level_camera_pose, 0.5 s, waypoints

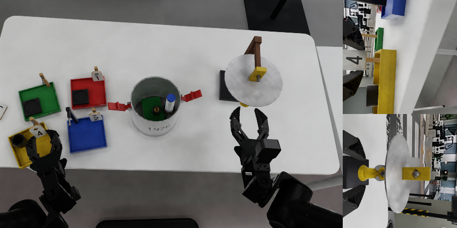R 307 802 332, 6 21 98, 100 1 -6, 47. L -343 909 265, -45 41 80, -87 0 -49, 35. Camera 962, 8 93 36, 100 -8 0
R577701333506521598600501494047 L414727316455541580413500451035

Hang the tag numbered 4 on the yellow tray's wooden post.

R577701333506521598600501493046 L413727319455540580413500451000
